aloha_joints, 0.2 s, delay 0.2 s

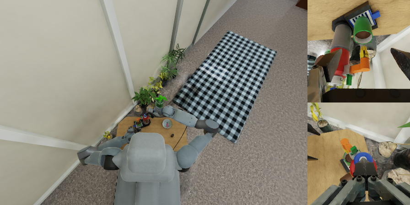R joints 4 44 -60 105 53 -30 -22, 424 51 345, 13 70 -71, 98 -17 0, 0. L joints 60 -39 20 -137 91 -28 79, 309 148 279, 50 -3 -86, 8 100 1, 82. Camera -4 -20 1557, 42 -1 -91, 2 -100 2
[1.050, -0.681, 0.344, -2.392, 1.581, -0.494, 1.377, 0.81, 0.065, 0.771, -1.042, 1.839, 0.923, -0.529, -0.376, 0.00]

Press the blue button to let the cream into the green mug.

[1.050, -0.681, 0.344, -2.393, 1.581, -0.494, 1.377, 0.81, 0.098, 0.780, -1.109, 1.825, 0.945, -0.487, -0.351, 0.00]
